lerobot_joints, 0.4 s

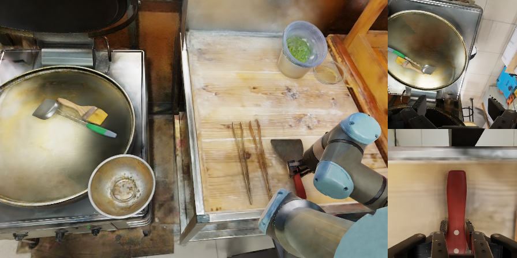R joints 43 -111 157 -137 -91 -38, 245 -478 84, 0 0 -100, 15 99 0, 29. L joints 73 -127 112 -105 -82 -14, 376 476 493, 50 1 -87, -1 100 0, 87. Camera 79 1 830, 45 -21 -87, -23 -97 12
{"right_j1.pos": 43.0, "right_j2.pos": -111.2, "right_j3.pos": 157.3, "right_j4.pos": -137.0, "right_j5.pos": -90.6, "right_j6.pos": -37.7, "right_grip.pos": 33, "left_j1.pos": 73.4, "left_j2.pos": -126.7, "left_j3.pos": 112.1, "left_j4.pos": -104.7, "left_j5.pos": -82.1, "left_j6.pos": -14.1, "left_grip.pos": 99}

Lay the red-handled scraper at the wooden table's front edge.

{"right_j1.pos": 43.0, "right_j2.pos": -109.5, "right_j3.pos": 157.9, "right_j4.pos": -139.3, "right_j5.pos": -90.6, "right_j6.pos": -37.7, "right_grip.pos": 0, "left_j1.pos": 73.4, "left_j2.pos": -126.7, "left_j3.pos": 112.1, "left_j4.pos": -104.7, "left_j5.pos": -82.1, "left_j6.pos": -14.1, "left_grip.pos": 100}
